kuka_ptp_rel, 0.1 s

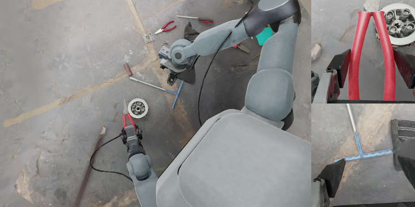R joints -11 27 -65 103 116 -41 38, 305 -270 138, -4 8 -100, 19 -98 -9, 75. L joints 90 -76 -9 -108 9 37 8, 317 61 114, 56 -29 -78, -54 -84 -7, 59. Camera 156 46 1332, 11 -13 -98, -76 -65 0

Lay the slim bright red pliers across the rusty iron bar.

R: PTP_REL {A1 5.50, A2 0.12, A3 -7.32, A4 -0.60, A5 -5.09, A6 -0.06, A7 -6.24}
R: GRIP(76.4)
L: PTP_REL {A1 0.61, A2 -0.13, A3 -1.04, A4 -0.25, A5 -0.33, A6 -0.05, A7 -0.52}
L: GRIP(17.9)
